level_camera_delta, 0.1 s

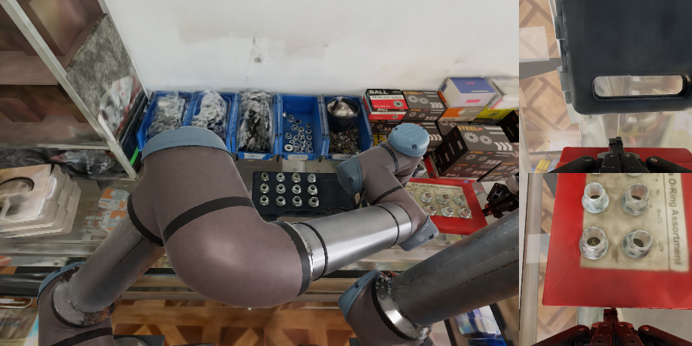R 692 730 323, -21 98 1, 8 1 100, 0. L 383 724 352, 21 98 -2, 8 0 100, 0. Camera 759, 1 84 54, 100 -1 0

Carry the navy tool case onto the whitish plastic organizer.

R484433500500500500501 L477436501500500500500
